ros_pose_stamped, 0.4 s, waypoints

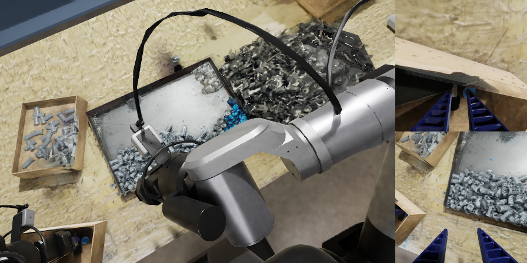R 346 49 199, 45 35 -82, 21 -94 -28, 40. L 325 325 25, 9 -24 -97, -3 -97 24, 22. Camera 235 3 757, 25 -15 -96, -50 -87 1
right_pose: {position: {x: 0.3462, y: 0.0495, z: 0.1990}, orientation: {x: -0.953, y: -0.069, z: -0.247, w: 0.163}}
right_gripper: {position: 0.0397}
left_pose: {position: {x: 0.3246, y: 0.3255, z: 0.0250}, orientation: {x: 0.992, y: -0.008, z: 0.045, w: 0.121}}
left_gripper: {position: 0.0219}

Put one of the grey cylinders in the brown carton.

right_pose: {position: {x: 0.3462, y: 0.0493, z: 0.1992}, orientation: {x: -0.953, y: -0.069, z: -0.247, w: 0.164}}
right_gripper: {position: 0.0404}
left_pose: {position: {x: 0.3270, y: 0.3251, z: 0.0518}, orientation: {x: 0.992, y: -0.010, z: 0.040, w: 0.119}}
left_gripper: {position: 0.0232}
